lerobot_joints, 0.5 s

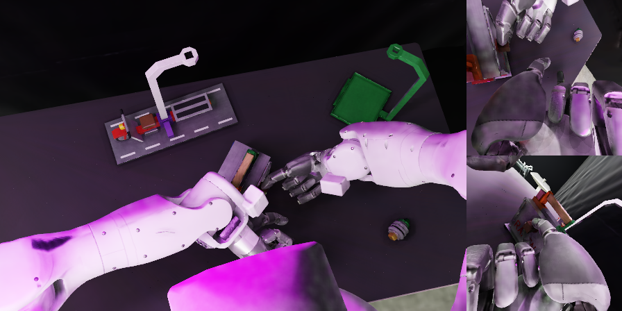R joints 100 -32 -60 81 38 25 -13, 383 -81 84, -27 96 -4, 5 5 100, 18, tips -47 -80 198, -45 -106 197, -28 -77 98, -6 -78 91, 12 -85 82. L joints 85 -29 -16 102 130 -59 4, 275 -100 128, 21 -84 -50, -97 -14 -18, 30, tips -47 78 196, -46 115 196, -26 79 99, -6 81 93, 13 87 83. Camera 172 34 1059, 29 -6 -96, -21 -98 0
{"right_j1.pos": 99.6, "right_j2.pos": -31.9, "right_j3.pos": -59.6, "right_j4.pos": 80.5, "right_j5.pos": 37.9, "right_j6.pos": 25.1, "right_j7.pos": -13.2, "right_grip.pos": 19, "right_thumb_x.pos": -46.8, "right_thumb_y.pos": -80.1, "right_thumb_z.pos": 198.2, "right_index_x.pos": -44.8, "right_index_y.pos": -105.8, "right_index_z.pos": 197.1, "right_middle_x.pos": -28.0, "right_middle_y.pos": -77.2, "right_middle_z.pos": 98.1, "right_ring_x.pos": -6.4, "right_ring_y.pos": -77.7, "right_ring_z.pos": 91.5, "right_little_x.pos": 12.3, "right_little_y.pos": -84.8, "right_little_z.pos": 81.8, "left_j1.pos": 84.7, "left_j2.pos": -29.0, "left_j3.pos": -16.1, "left_j4.pos": 101.5, "left_j5.pos": 130.3, "left_j6.pos": -58.8, "left_j7.pos": 3.7, "left_grip.pos": 31, "left_thumb_x.pos": -47.3, "left_thumb_y.pos": 77.5, "left_thumb_z.pos": 196.1, "left_index_x.pos": -46.5, "left_index_y.pos": 115.4, "left_index_z.pos": 195.9, "left_middle_x.pos": -26.2, "left_middle_y.pos": 79.1, "left_middle_z.pos": 99.1, "left_ring_x.pos": -6.0, "left_ring_y.pos": 81.3, "left_ring_z.pos": 93.4, "left_little_x.pos": 12.8, "left_little_y.pos": 86.6, "left_little_z.pos": 83.1}

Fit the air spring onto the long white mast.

{"right_j1.pos": 99.9, "right_j2.pos": -32.4, "right_j3.pos": -59.9, "right_j4.pos": 81.0, "right_j5.pos": 37.6, "right_j6.pos": 25.4, "right_j7.pos": -13.1, "right_grip.pos": 35, "right_thumb_x.pos": -49.8, "right_thumb_y.pos": -74.2, "right_thumb_z.pos": 200.3, "right_index_x.pos": -46.7, "right_index_y.pos": -111.1, "right_index_z.pos": 198.9, "right_middle_x.pos": -28.0, "right_middle_y.pos": -77.2, "right_middle_z.pos": 98.1, "right_ring_x.pos": -6.4, "right_ring_y.pos": -77.7, "right_ring_z.pos": 91.5, "right_little_x.pos": 12.3, "right_little_y.pos": -84.8, "right_little_z.pos": 81.8, "left_j1.pos": 84.7, "left_j2.pos": -29.0, "left_j3.pos": -16.1, "left_j4.pos": 101.5, "left_j5.pos": 130.3, "left_j6.pos": -58.8, "left_j7.pos": 3.7, "left_grip.pos": 34, "left_thumb_x.pos": -47.0, "left_thumb_y.pos": 78.2, "left_thumb_z.pos": 195.9, "left_index_x.pos": -46.4, "left_index_y.pos": 115.2, "left_index_z.pos": 195.8, "left_middle_x.pos": -26.2, "left_middle_y.pos": 79.1, "left_middle_z.pos": 99.1, "left_ring_x.pos": -6.0, "left_ring_y.pos": 81.3, "left_ring_z.pos": 93.4, "left_little_x.pos": 12.8, "left_little_y.pos": 86.6, "left_little_z.pos": 83.1}
